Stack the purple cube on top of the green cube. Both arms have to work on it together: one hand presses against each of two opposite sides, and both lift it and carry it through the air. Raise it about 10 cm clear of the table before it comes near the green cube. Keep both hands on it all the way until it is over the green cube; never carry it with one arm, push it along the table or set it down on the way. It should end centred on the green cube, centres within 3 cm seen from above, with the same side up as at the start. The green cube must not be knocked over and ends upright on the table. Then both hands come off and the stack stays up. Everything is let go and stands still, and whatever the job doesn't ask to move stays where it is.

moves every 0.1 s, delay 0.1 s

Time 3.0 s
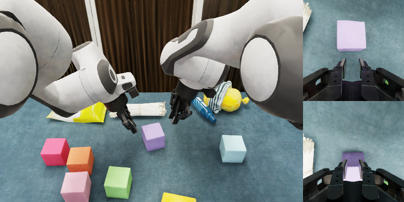C540 R518654405467594491527500404024e554535310 L484655396536593496526486405024e445528304

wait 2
R499511500 L501510499500499500500
R497522500500499500500 L502522499500498500500
R495535500500498500500 L504534499
R493544499 L506544499500498501500
R491541499 L507541499
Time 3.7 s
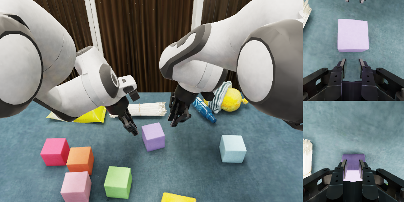C540 R517661405467594491528500404024e553537312 L485661396537593497528486405024e445531306

R490535499 L509535501
R488522500 L511522504
R487512500 L513512507
R486504499 L515505508
R485500498 L516501507
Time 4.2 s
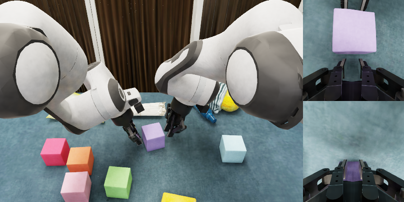C540 R514671404467594490529500404024e552542316 L487671396536593497529486405024e446536312

R485499497 L515500506
R487500497 L514501505
R490500497 L510501504
R491500497 L510501502
R490494496 L510493502
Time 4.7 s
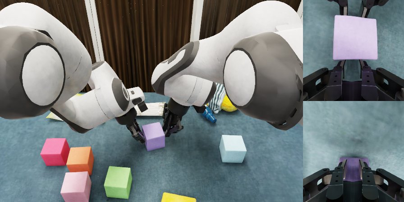C540 R511671404467594491529501404024e552542316 L490671398537593498528487405024e447537313

R489487495 L510486502
R490473495 L510472501
R490459494 L510459500
R490441491 L510439498
R490428487496500498500 L510424494
